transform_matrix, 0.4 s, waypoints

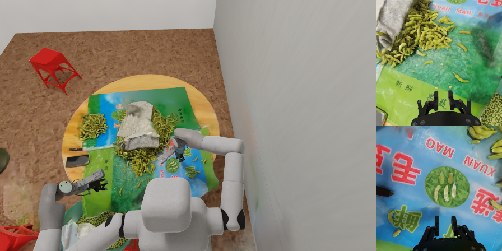R 414 -20 69, -5 9 -99, 86 51 0, 24. L 258 418 163, 37 -41 -83, -88 -45 -17, 20. Camera -83 -47 1302, 52 -3 -85, -6 -100 0
right matrix: -0.503 0.862 -0.054 0.414 0.858 0.506 0.086 -0.020 0.102 -0.003 -0.995 0.069; gripper: 0.024
left matrix: 0.309 -0.875 0.372 0.258 -0.792 -0.454 -0.409 0.418 0.527 -0.169 -0.833 0.163; gripper: 0.020

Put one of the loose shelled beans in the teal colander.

right matrix: -0.477 0.870 -0.126 0.416 0.843 0.493 0.217 -0.108 0.250 -0.002 -0.968 0.101
left matrix: -0.086 -0.993 0.085 0.257 -0.967 0.062 -0.246 0.412 0.239 -0.104 -0.965 0.097
